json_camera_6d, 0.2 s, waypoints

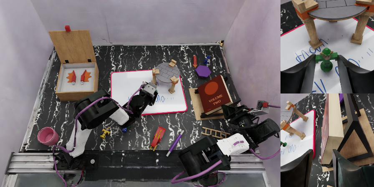R 405 63 869, -12 -76 63, 84 27 47, 35. L 67 -18 1003, 52 -69 51, 85 49 -20, 40. Camera 930, 1 -51 -86
{"right": {"position": [0.405, 0.063, 0.869], "rotation": [0.530, -0.587, -0.612, 0.840, 0.266, 0.473], "gripper": 0.035}, "left": {"position": [0.067, -0.018, 1.003], "rotation": [0.112, -0.539, -0.835, 0.848, 0.490, -0.203], "gripper": 0.040}}

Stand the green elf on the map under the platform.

{"right": {"position": [0.405, 0.063, 0.868], "rotation": [0.529, -0.587, -0.612, 0.840, 0.265, 0.473], "gripper": 0.036}, "left": {"position": [0.083, -0.018, 0.998], "rotation": [0.014, -0.536, -0.844, 0.834, 0.473, -0.286], "gripper": 0.000}}
